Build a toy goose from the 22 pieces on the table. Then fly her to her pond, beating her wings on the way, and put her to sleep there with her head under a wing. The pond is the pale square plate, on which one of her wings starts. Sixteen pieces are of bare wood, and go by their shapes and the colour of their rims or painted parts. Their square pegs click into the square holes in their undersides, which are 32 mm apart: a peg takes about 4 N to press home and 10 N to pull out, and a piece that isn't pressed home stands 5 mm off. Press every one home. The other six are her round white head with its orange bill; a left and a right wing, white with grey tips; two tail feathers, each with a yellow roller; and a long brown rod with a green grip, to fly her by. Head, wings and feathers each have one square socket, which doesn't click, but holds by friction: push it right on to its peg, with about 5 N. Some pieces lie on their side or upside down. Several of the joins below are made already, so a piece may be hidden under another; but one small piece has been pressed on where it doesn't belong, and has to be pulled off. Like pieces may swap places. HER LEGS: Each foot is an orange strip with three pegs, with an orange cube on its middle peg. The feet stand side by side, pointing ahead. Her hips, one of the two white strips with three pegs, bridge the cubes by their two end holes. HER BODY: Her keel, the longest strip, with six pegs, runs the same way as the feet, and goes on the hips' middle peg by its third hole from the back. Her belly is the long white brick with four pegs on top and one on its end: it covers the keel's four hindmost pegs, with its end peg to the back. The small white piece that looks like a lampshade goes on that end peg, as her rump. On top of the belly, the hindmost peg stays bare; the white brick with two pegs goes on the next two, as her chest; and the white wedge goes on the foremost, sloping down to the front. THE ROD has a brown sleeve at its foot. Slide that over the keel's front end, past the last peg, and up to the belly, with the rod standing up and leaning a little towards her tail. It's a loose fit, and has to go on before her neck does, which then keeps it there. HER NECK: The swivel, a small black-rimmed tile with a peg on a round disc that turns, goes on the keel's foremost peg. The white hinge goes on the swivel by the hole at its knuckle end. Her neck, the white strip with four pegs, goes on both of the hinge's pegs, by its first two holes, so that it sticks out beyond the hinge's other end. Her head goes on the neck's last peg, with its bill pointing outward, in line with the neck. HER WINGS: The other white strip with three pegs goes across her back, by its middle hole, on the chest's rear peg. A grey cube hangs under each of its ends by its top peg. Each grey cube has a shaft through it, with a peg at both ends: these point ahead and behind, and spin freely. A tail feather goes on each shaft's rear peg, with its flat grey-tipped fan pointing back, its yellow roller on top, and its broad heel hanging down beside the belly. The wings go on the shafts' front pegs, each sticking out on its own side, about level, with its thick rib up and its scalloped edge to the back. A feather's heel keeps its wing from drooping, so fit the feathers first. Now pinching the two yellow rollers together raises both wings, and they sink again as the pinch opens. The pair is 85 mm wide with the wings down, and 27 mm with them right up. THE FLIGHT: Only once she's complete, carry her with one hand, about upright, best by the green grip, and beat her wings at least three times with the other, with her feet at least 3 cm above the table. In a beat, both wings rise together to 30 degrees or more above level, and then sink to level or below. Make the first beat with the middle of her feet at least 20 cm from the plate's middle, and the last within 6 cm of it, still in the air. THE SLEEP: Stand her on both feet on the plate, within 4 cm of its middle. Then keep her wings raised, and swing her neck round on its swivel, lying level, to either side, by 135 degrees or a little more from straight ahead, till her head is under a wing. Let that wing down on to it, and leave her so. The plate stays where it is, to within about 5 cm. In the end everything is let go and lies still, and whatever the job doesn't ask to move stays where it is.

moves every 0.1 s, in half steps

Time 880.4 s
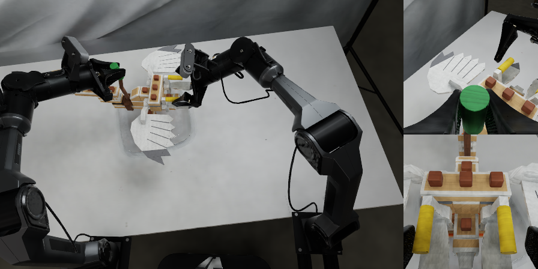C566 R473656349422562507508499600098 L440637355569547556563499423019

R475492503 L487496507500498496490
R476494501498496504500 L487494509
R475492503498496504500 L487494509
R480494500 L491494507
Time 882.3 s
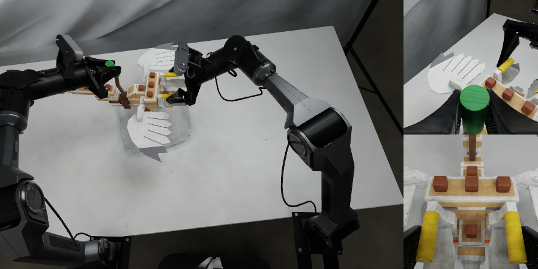C566 R469656349420560503506502600079 L437636356569546556564498423019

R502504498502502502460
R502498502504502500460
R502494502504502500477
R502492504506502501490
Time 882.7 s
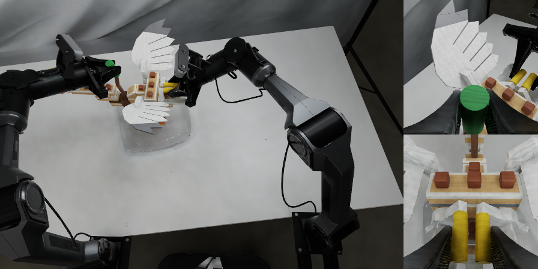C566 R469657349420560503506503600032 L437636356569545556564498423019

R502492504
R502492502
R502494502
hold
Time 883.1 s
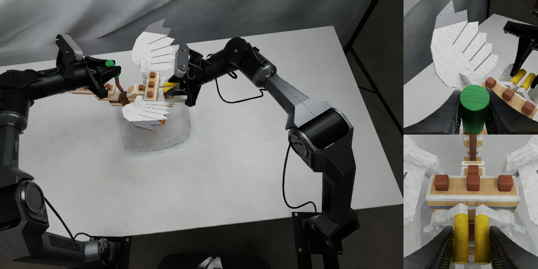C566 R469656349420560505506501600031 L437636356569545556564498423019

hold
hold
hold
hold
R500502502500500500540
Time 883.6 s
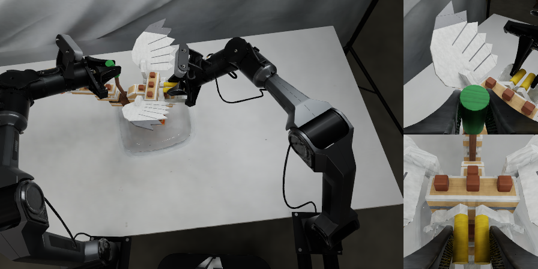C566 R469656349420560505506500600038 L437636356569545556564498423019

R500502504500500502540
R500502502500500502540
R498502500498500500535
R498502500498500500522
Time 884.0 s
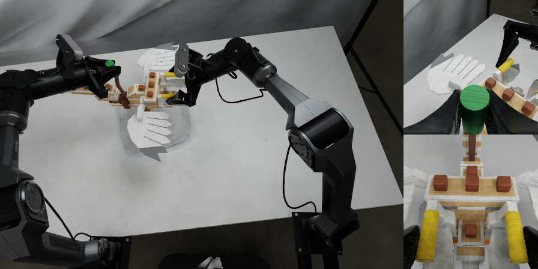C566 R469656350420560505506499600094 L437636356569545556564498423019

R498500500498502502509
hold
hold
hold
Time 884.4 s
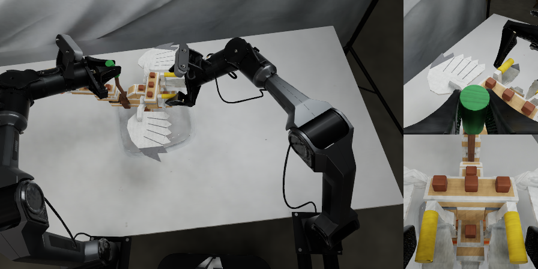C566 R468656350420559506507500600098 L437636356569545556564498423019

hold
R502512502 L500512500
R505524507498500498500 L500522500
R505536507 L500536500500498498490
R504544504 L498544502
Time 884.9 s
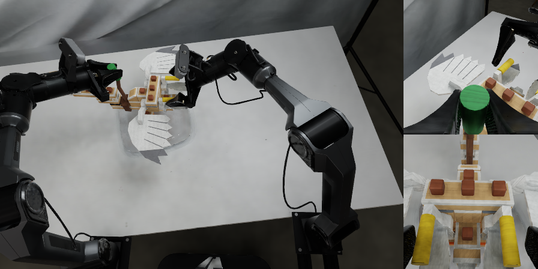C566 R468658349420559505507500600098 L438639355569546556563498423019

R504540504 L498534504
R503538506 L497528506
R503534506 L498524504
R503532506500500498500 L498524504
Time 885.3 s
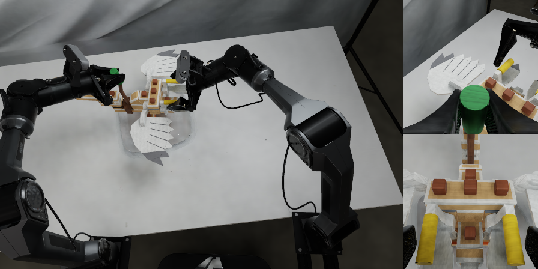C566 R468662349420560505506500600098 L437644356569545556564498423019

R503530506 L498524502
R503528506 L498524502
R504528504 L498522502500498496490
R504526504 L498520502
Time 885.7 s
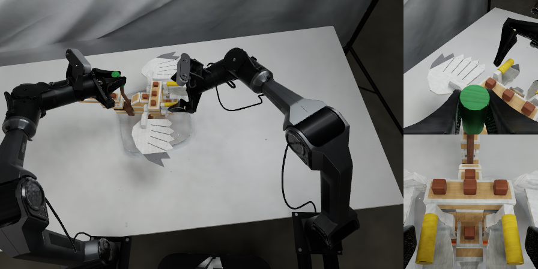C566 R469665350420560505506500600098 L437647356569545557564498424019

R504524504500498498500 L498516502
R504522504 L500514500
R504516504 L500510500
R504514504 L500506498
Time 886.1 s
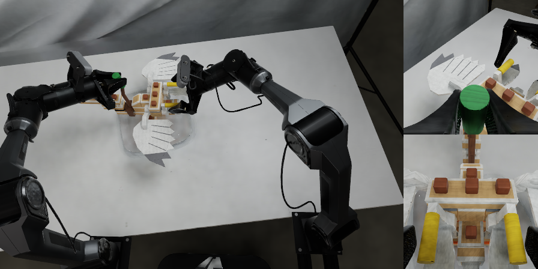C566 R469667350420560505506500600098 L437648356569544557565498424019

R504512504 L500506498
R504512504 L500506498
R504510504 L502506498
R504510504 L502506498
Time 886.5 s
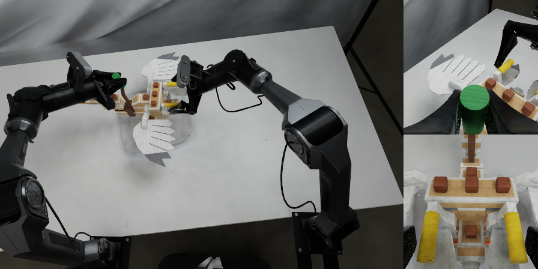C566 R469668350420560505506500600098 L437648356569544558565497424019

R504508504 L502504500
R502504502 L500504500
hold
hold
hold
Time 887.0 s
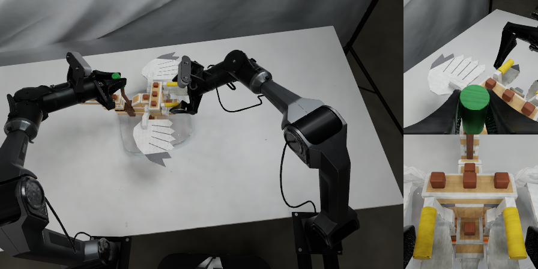C566 R469668350421561505506500600098 L437648356569544558565497424019

R496498496 L500502500500500502532
R493494493498496498500 L500502500500500502532
R493494493 L480490482500500500525
R495496493 L458478463500500502507
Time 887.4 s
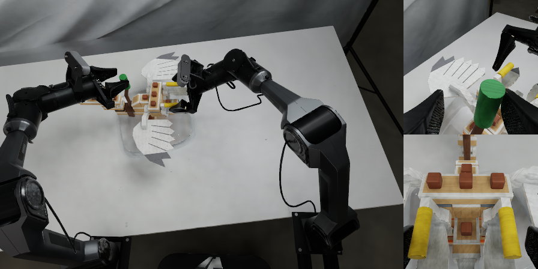C566 R469668351421561505506500600098 L436646355569542559566497425050

R497498492 L464482464
R497498492498496500486 L454510459489498511460
R497498492498496500486 L446538458482496520460
R495498491498496500492 L452544461480496520464
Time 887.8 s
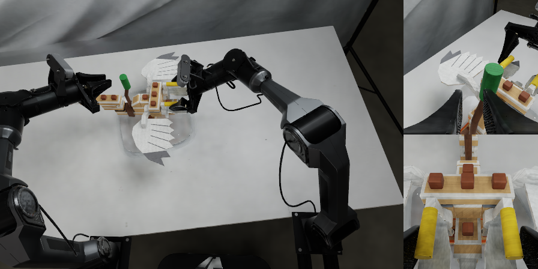C566 R469668351421561504505500600086 L427644351566545560568498427010

R497498494500498500482 L449560466478494522483
R498498496500500500482 L449574472473492523500
R498498498500500500490 L454572475475492524500
R498498498500500500481 L452570479477490524500
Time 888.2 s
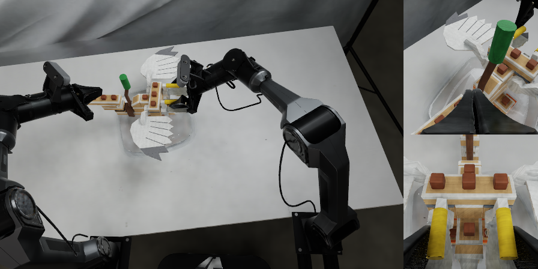C566 R469668350421561504505501600064 L421651347559557557571497430000

R498498498500500500481 L452564481479490524500
R498498500500500500490 L454558481482490522500
R500498500 L460552484484492518500
L465546484486494517500
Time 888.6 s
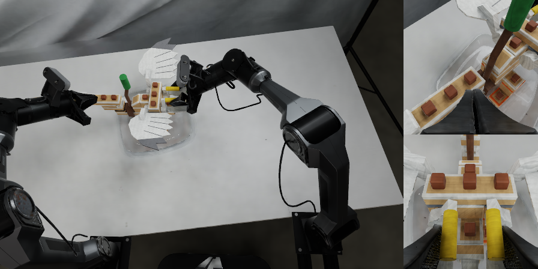C566 R469668350421561503505501600050 L415657345551566555574498433000

R500498500502500500485 L477542489489496513500
R500498500502500500485 L485542494489496511500
R500498500502500500492 L488542497491496509500
L490544499491498509500
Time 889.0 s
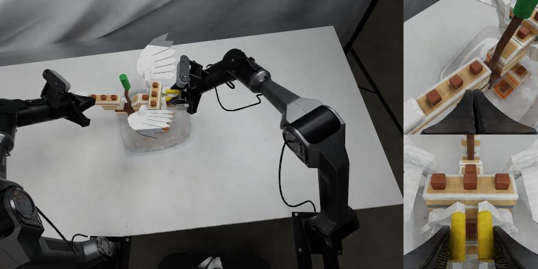C566 R468668350421561503505501600036 L413659345548569555576499435000

L494546499491500509500
L496544498491500509500
R500500500500500500494 L496540496491500507500
R500500500500500500494 L496534496491500507500
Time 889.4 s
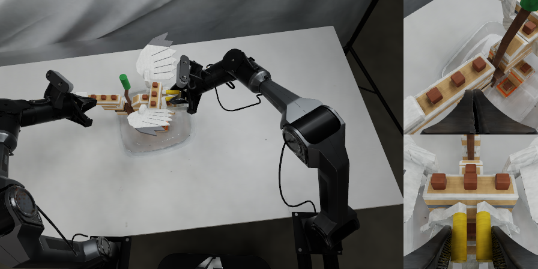C566 R468668350421561503505501600033 L413661346546570555577500436000

L497530494491502505500
L497528494493502505500
L497526494493502505500
L495526493493502507500
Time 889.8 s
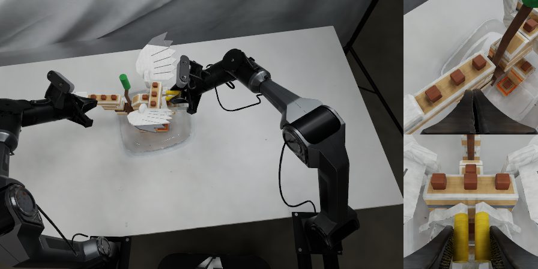C566 R468668350421561503505501600031 L413663345546571554576499435000

L496522496495502506500
L498516496
L500508498
hold
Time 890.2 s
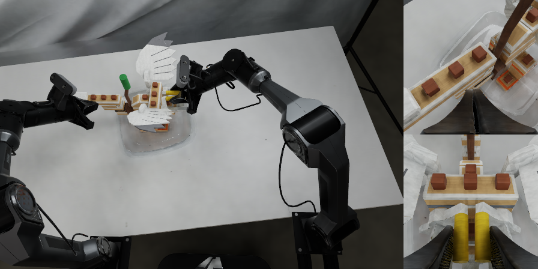C566 R468668350421561503505501600031 L413665345545573552576499435000

hold
hold
L500512504
L501524506504502500500
L501534508
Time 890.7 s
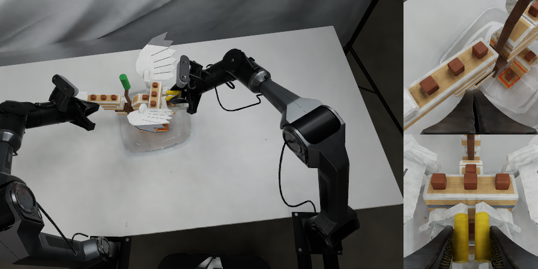C566 R468668350421561503505501600031 L413668345545573552576500434000

L503536510
L494522519504500498500
L485512529
L482500536506500499500
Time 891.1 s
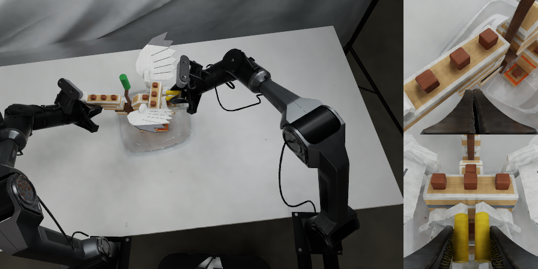C566 R468668350421561503505501600031 L412674347545573551575501434000

L481488542508502497500
L487482545509500495500
L495482546509500493500
L501482546511498491500
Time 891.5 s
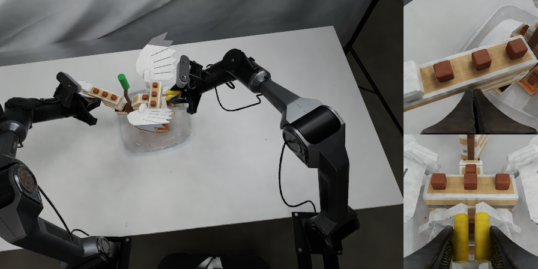C566 R468668350421561503505501600031 L410674354545571553575502434000

L503482547511498489500
L509482547513496489500
L513480548513496489500
L517480546513496489500
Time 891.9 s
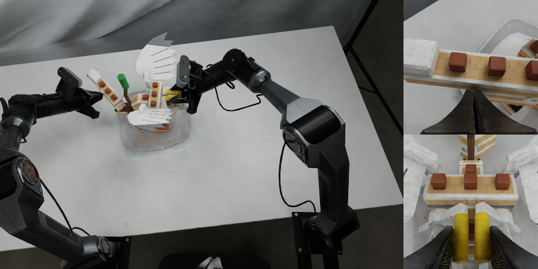C566 R468668350421561503505501600031 L411674360548567557576501435000

L519480546515496490500
L524480543515498492500
L526480539515498492500
L530480535513500491500
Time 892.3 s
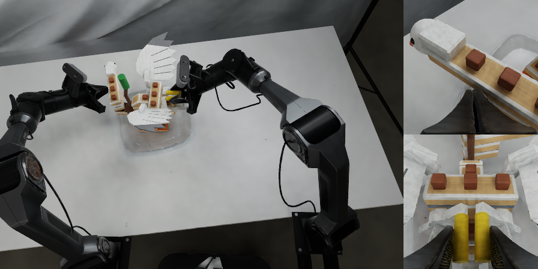C566 R468668350421561503505501600031 L415674365550562561576501436000

L533480534513502491500
L535482528511508493500
L538482522509510495500
L540482516506516497500
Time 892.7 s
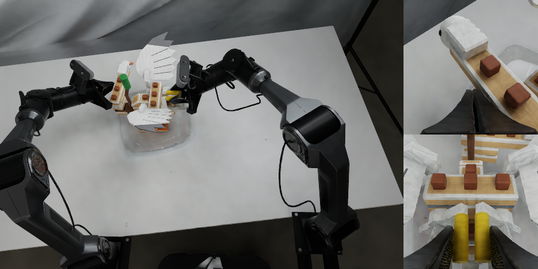C566 R468668350421561503505501600031 L420674368553559561574502433000

L543482511506520497500
L534482506504518496500
L532484499502520498500
L531486495502522498500
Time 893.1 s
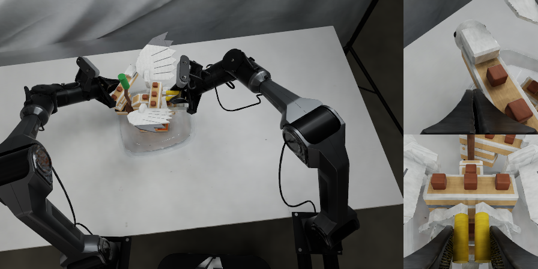C566 R468668350421561503505501600031 L425673370559558557568502427000

L531486495500524498500
L525486495500518498500
L523486492500520500500
L523486492500522502500
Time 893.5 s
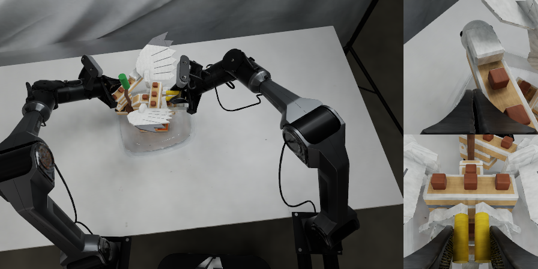C566 R468668350421561503505501600031 L428673369563559550561502421000

L523488490498526502500
L525488489498526502500
L519488490498518500500
L515488492498512498500
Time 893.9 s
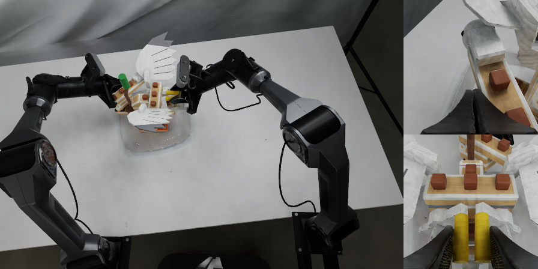C566 R468668350421561503505501600031 L430673369567560544553503415000

L513488493498506498500
L511488495498506496500
L511488495498506496500
L511488495498506496500
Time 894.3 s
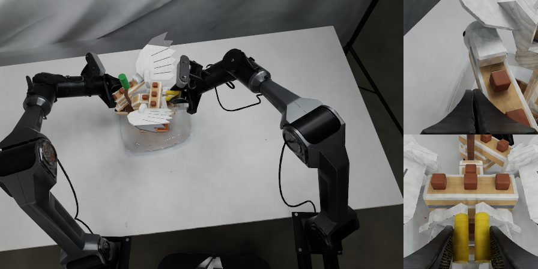C566 R468668350421561503505501600031 L430673369568560542551503414000

L509490495
L506494497
hold
hold
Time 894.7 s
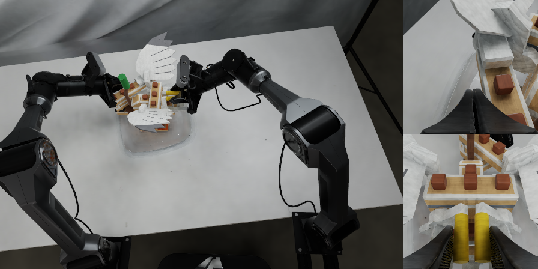C566 R468668350421561503505501600031 L431672368569560541550501413000

hold
R500498500500500500505
R502496498500500500505
R504496500500500500510
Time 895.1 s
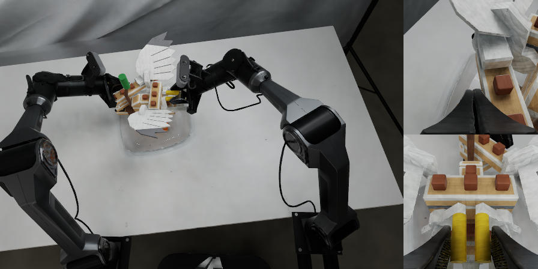C566 R468668350421561503505501600037 L432672368569560541550501413000

R508500503500502500507
R506502503500502500510
R504504502500500500507
R504502502498500500510
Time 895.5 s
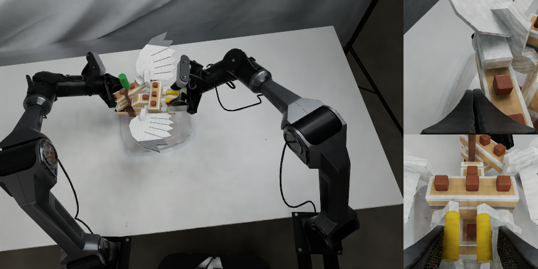C566 R469667350421561503505500600049 L432672368569560541550501413000

R504502502498500500507
R504502502498502500517
R504500502500502500514
R504500502500502500524
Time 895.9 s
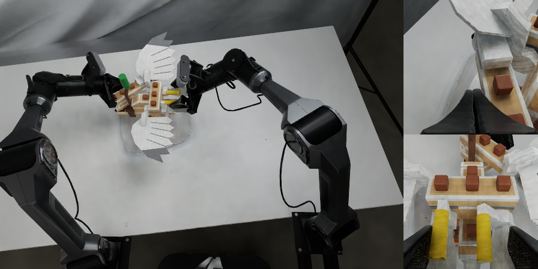C566 R469667350421561503505500600070 L432672368569560541550501413000

R504500502500502500518
R504500502498500500524 L491490505
R504500500498500500516 L483482508500498500500
R510494499500500500508 L471466505502494502500
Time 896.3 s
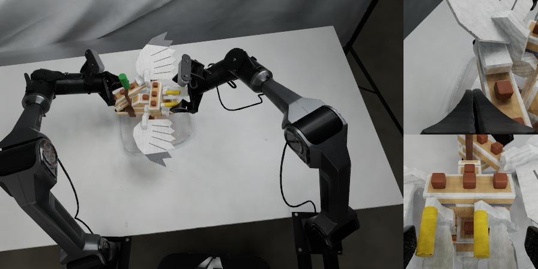C566 R470667350421561504506500600098 L431670369569559541550502413000

R512490497 L462456498502492504500
R528478497 L449446487501486506500
R543470495 L442434480505484507500
R535478494 L456450483505486507500
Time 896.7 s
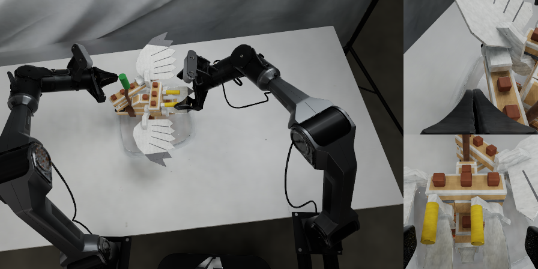C566 R474663351420560506507500600098 L425661367565560546555505416000

R543472491 L458456479504486504500
R553466490 L457462473502486504500
R551468489 L468474478500488504500
R539476492 L477486488500492502500
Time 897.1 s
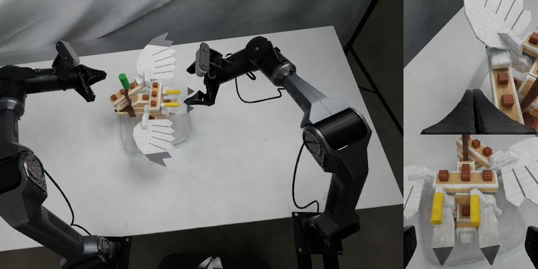C566 R482657351420560506507500600098 L420655364561561551559508420000

R525486491 L489498493
R517494490 L492504495
R515494490 L492504495
R515494490 L492502497
